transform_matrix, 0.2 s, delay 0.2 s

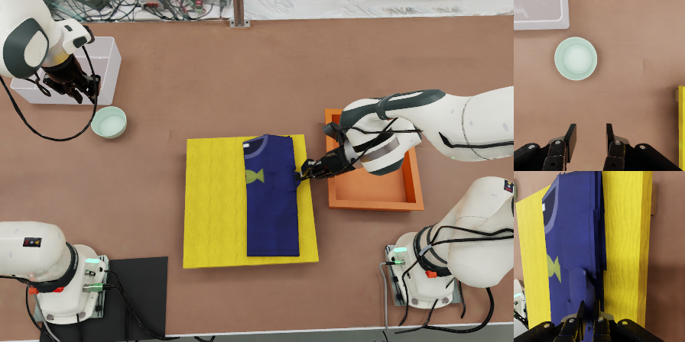R 232 -167 117, -4 70 -71, 2 -71 -70, 12. L 400 418 312, 0 1 -100, -9 -100 -1, 36. Camera -159 -10 1099, 39 -2 -92, -4 -100 1
right matrix: 0.999 0.024 -0.038 0.232 0.043 -0.712 0.701 -0.167 -0.010 -0.702 -0.712 0.117; gripper: 0.012
left matrix: 0.996 -0.089 0.003 0.400 -0.089 -0.996 0.006 0.418 0.002 -0.006 -1.000 0.312; gripper: 0.036

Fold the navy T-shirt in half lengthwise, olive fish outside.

right matrix: 0.999 0.022 -0.037 0.231 0.042 -0.715 0.698 -0.169 -0.011 -0.698 -0.716 0.117; gripper: 0.004
left matrix: 0.996 -0.088 0.003 0.400 -0.088 -0.996 0.005 0.418 0.002 -0.005 -1.000 0.312
